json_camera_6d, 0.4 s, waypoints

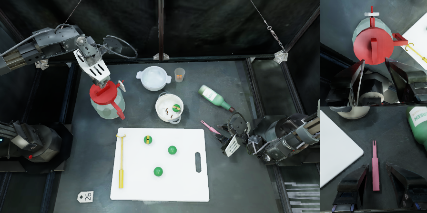R 233 98 829, -60 -27 75, 68 -67 30, 32. L -223 -88 730, 1 44 90, 67 67 -34, 38. Camera 811, -1 -44 -90
{"right": {"position": [0.233, 0.098, 0.829], "rotation": [-0.424, -0.693, -0.582, 0.679, -0.669, 0.302], "gripper": 0.032}, "left": {"position": [-0.223, -0.088, 0.730], "rotation": [0.746, -0.600, 0.290, 0.666, 0.666, -0.336], "gripper": 0.038}}

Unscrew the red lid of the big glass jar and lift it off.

{"right": {"position": [0.201, 0.071, 0.776], "rotation": [-0.385, -0.688, -0.615, 0.690, -0.657, 0.304], "gripper": 0.036}, "left": {"position": [-0.223, -0.088, 0.730], "rotation": [0.747, -0.598, 0.289, 0.665, 0.667, -0.337], "gripper": 0.037}}
